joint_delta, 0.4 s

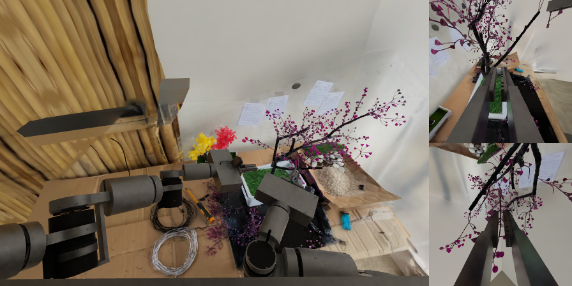R joints 117 -104 6 69 -54 -113 99, 436 -250 391, 83 -53 -14, 54 84 2, 7. L joints -125 -115 165 -18 15 -26 -42, 503 -135 321, 26 -93 -27, -96 -27 1, 6. Torso joints 56. Base. Camera 77 -3 911, 68 0 -73, -1 -100 -1

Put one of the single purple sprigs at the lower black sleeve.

R521517516471473533500493 L500500500500500500500499 B500500500
